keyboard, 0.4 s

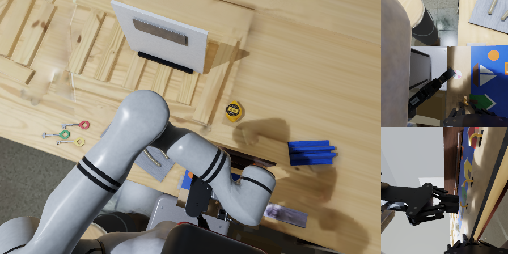R 18 768 -72, -41 -1 91, 1 100 2, 5. L 89 736 -56, -4 99 -14, 25 15 96, 15. Camera 794, 0 97 22, 100 0 0

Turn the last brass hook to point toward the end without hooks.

R> x5 L> a2 w1 k1 e22 l3
